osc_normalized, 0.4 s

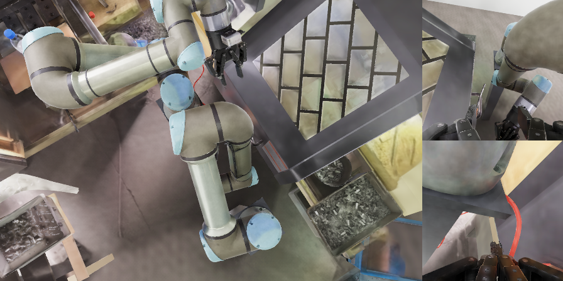R 79 164 312, 51 61 -60, 83 -18 53, 0. L 157 185 696, -12 -70 -71, -99 1 16, 56. Camera -91 -95 1730, 9 14 -99, 85 -53 0

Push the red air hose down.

[-0.026, -0.161, 0.422, -0.677, -0.230, 0.395, 1.00, 0.000, 0.000, 0.000, 0.000, 0.000, 0.000, -0.27]
